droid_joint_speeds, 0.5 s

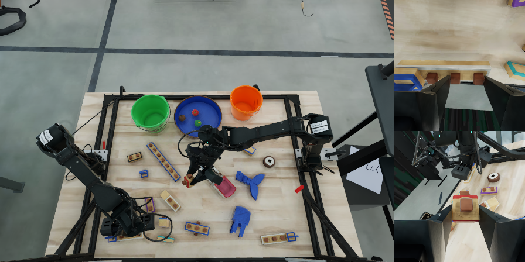R joints -2 108 72 2 -43 5, -95 42 185, -65 64 -41, 75 48 -45, 31. L joints -46 90 49 -29 15 -145, -269 264 64, -42 -4 -90, 10 -99 0, 45. Camera -297 9 1021, 43 1 -90, -1 -100 -2

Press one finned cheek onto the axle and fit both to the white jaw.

[-0.16, -0.18, -0.65, 0.91, 0.07, 0.93, 0.81, 0.00, 0.00, 0.00, 0.00, 0.00, 0.00, 0.64]
